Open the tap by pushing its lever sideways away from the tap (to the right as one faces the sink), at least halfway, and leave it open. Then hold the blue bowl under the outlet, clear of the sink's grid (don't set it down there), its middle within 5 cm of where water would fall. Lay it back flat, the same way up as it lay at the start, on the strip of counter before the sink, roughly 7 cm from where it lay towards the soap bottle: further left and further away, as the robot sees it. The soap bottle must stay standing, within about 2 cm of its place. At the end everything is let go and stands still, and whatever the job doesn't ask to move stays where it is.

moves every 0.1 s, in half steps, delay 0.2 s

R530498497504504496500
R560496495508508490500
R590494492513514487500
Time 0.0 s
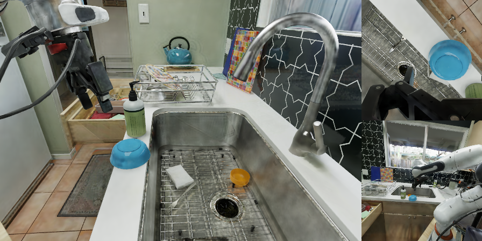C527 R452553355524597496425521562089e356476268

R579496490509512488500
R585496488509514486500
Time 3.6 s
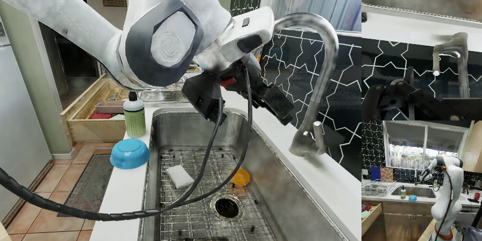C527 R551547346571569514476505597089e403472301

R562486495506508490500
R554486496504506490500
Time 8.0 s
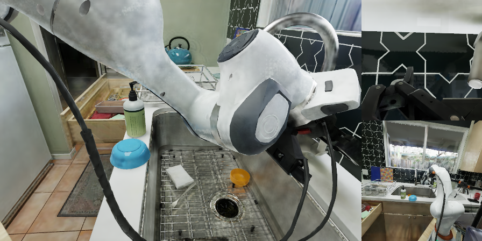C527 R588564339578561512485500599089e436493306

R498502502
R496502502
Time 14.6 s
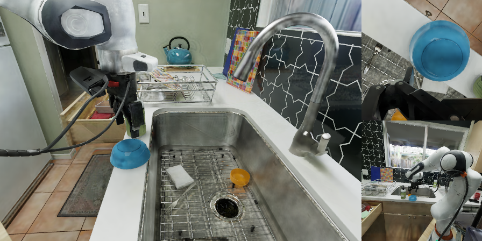C527 R462574369500600500437500578089e373469298

R502504500
R504504502
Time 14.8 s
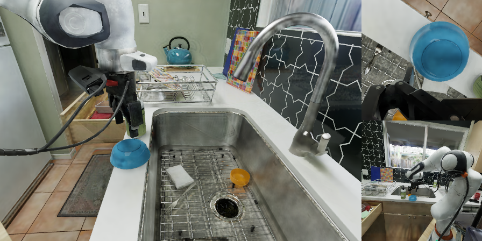C527 R462574369500600500438500578089e373469297

R504502502
R504502502
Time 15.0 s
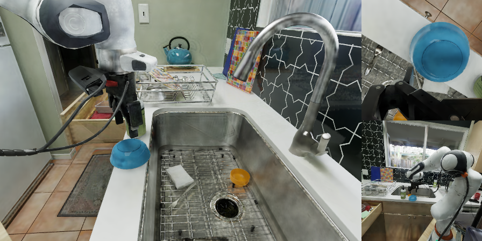C527 R462574369500600500438500579089e373469297

R504502502
R504502502
R504502502
R504502502
R504518502
R504534504
R504546504
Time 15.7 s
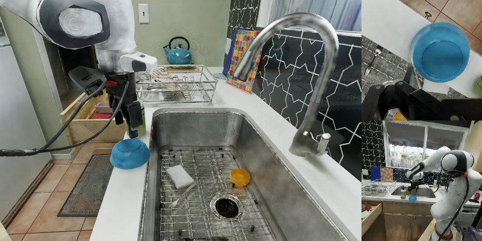C527 R462574369500600500438500579089e373469297

R506550504
R506544504
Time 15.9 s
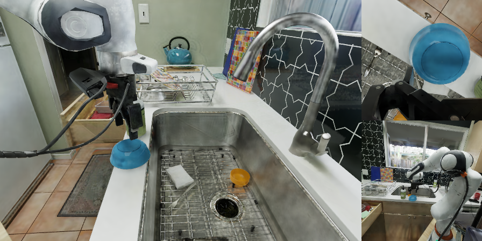C527 R461576369499600499438500579089e374469298

R506530502
R506524502
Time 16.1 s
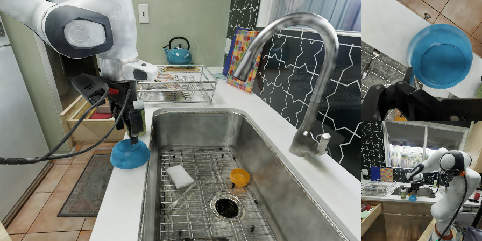C527 R461580369498600499438499579089e376469299

R506520502
R506520502
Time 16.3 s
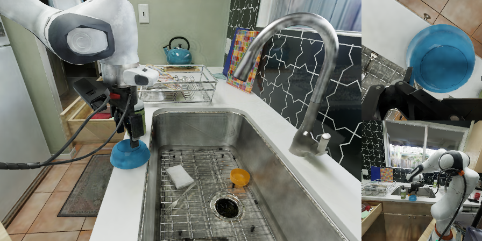C527 R461582369498600500438499579089e377469299

R506522502
R506522502
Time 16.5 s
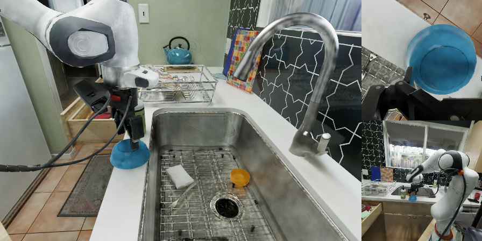C527 R461583369498600500438499579089e378469300

R506520502
R506514500500498494500
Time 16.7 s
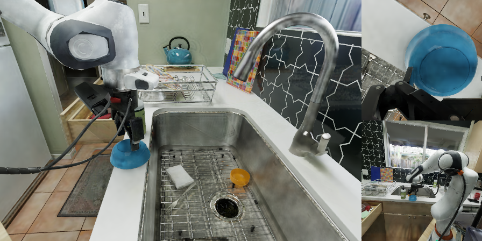C527 R461585369498600500438499579089e378469300

R506510500500498494500
R506506500500498494500
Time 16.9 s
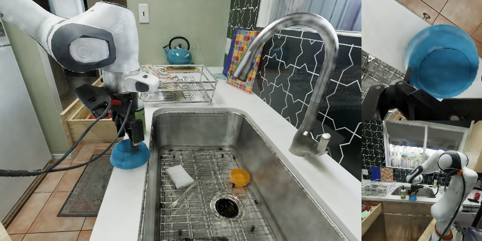C527 R461586369498600500439499579089e379469300

R504504500500498494500
R504502500
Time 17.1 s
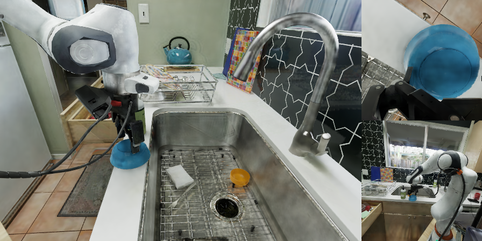C527 R461587369498600500439499579089e379469300

R504502500
R504502498
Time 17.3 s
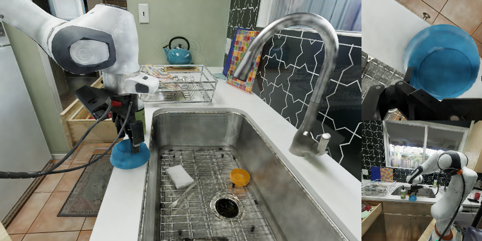C527 R461587369498600500438499579089e379469300

hold
hold
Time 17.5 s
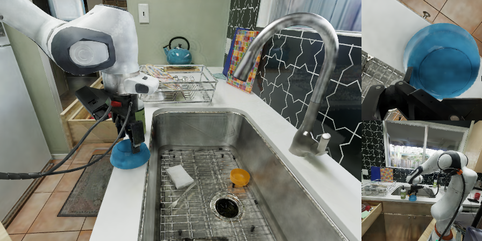C527 R462587370499600501438499579089e379469300

R502498496
R502496496
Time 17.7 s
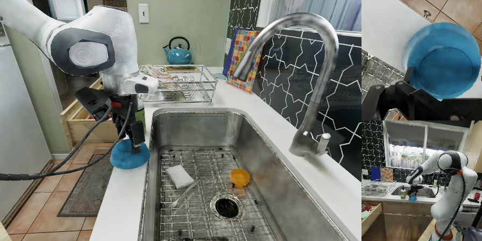C527 R462587370500600500438499578089e379469300

R500496496
R500496496
